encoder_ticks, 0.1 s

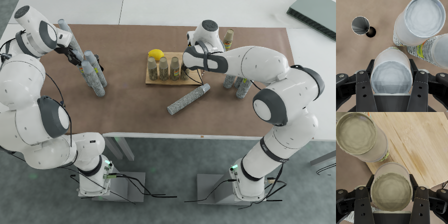R joints 37 3 -6 -124 11 141 -35, 507 -73 127, 14 22 -96, 86 -51 1, 52. L joints 8 -22 4 -132 -16 115 81, 454 478 225, 14 -23 -96, -86 -51 0, 52. Camera -272 -6 1130, 44 2 -90, 3 -100 -1
2469,2081,1977,641,2170,3649,1650,52,2136,1802,2096,541,1871,3351,2965,52

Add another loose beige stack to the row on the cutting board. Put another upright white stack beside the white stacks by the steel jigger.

2469,2079,1977,640,2171,3645,1646,51,2136,1802,2096,541,1871,3351,2965,52
